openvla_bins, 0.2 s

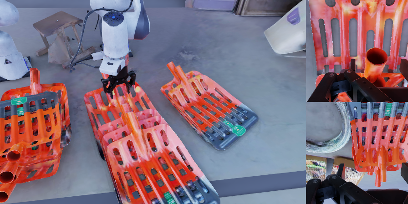R -692 -215 780, 14 95 28, 92 -23 33, 88. L -143 -34 972, -6 70 71, 88 -30 36, 71. Camera 809, 4 -72 -69

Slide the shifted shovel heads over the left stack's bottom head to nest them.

128 128 128 128 128 128 254 129 139 136 128 128 128 206
